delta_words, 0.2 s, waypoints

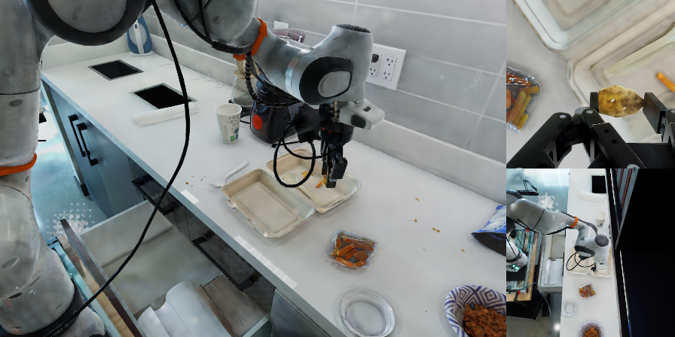R 185 486 640, 1 100 -1, -4 1 100, 49. Camera 576, 0 58 81, 100 0 0

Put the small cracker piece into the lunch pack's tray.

R left 8 up 1 away 37 ccw 6 close 1
